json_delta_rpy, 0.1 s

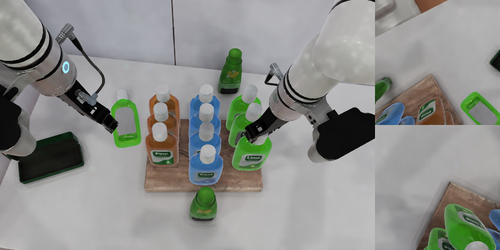R 381 -76 226, 14 8 -99, -49 87 0, 29. L 354 218 316, 15 -9 -99, 52 86 0, 55. Camera 102 55 764, 48 2 -88, 4 -100 0

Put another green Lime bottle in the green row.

{"right": {"position": {"x": 0.4, "y": 1.1, "z": -5.7}, "rotation": {"roll": 0.0, "pitch": 0.2, "yaw": 0.1}, "grip": 0.00}, "left": {"grip": 0.90}}
